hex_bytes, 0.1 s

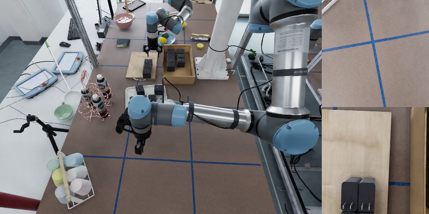R -62 876 1106, 0 100 -2, 100 0 -5, 80. L -83 753 322, -4 100 3, 24 -2 97, 88. Camera 1008, 0 82 57, 100 0 0

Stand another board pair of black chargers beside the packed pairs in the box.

7FB7E8804800800800137800800800800800800000
